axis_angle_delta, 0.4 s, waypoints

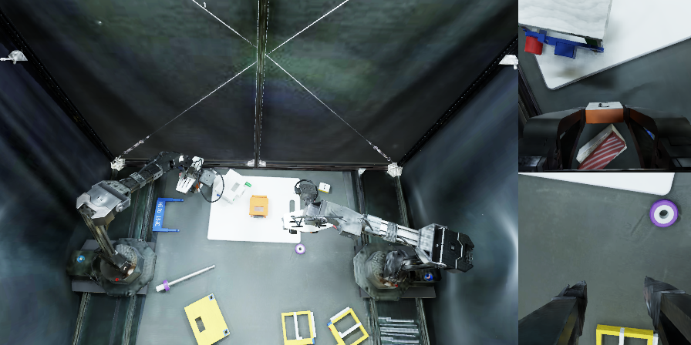R 94 -132 236, 5 20 -98, 9 -98 -20, 32. L 314 232 53, -9 -24 -97, -93 37 -1, 40. Camera -177 10 1254, 42 -2 -91, 2 -100 3

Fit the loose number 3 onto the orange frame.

right position: -2.6 -4.3 1.4; rotation: 0.02 -0.23 0.97 23.6; gripper: 3.2
left position: -6.9 -5.2 9.1; rotation: -0.02 -0.03 -1.00 15.8; gripper: 0.0
